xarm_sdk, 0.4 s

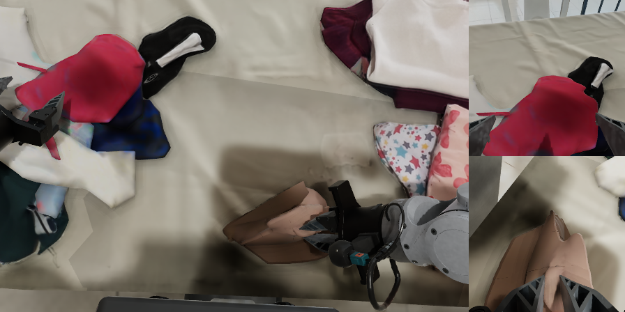R 166 -108 114, 5 63 -77, 85 37 36, 10. L 343 295 171, 76 -22 -61, -25 -97 4, 83. Camera 96 -5 833, 24 1 -97, 5 -100 0
right.set_servo_cartesian([165.8, -108.5, 114.0, 154.8, -31.2, 127.3])
right.set_gripper_position(106)
left.set_servo_cartesian([342.8, 295.1, 170.6, 176.6, -52.4, -11.9])
left.set_gripper_position(850)

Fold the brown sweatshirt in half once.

right.set_servo_cartesian([153.7, -116.3, 94.2, 148.7, -31.5, 129.5])
right.set_gripper_position(0)
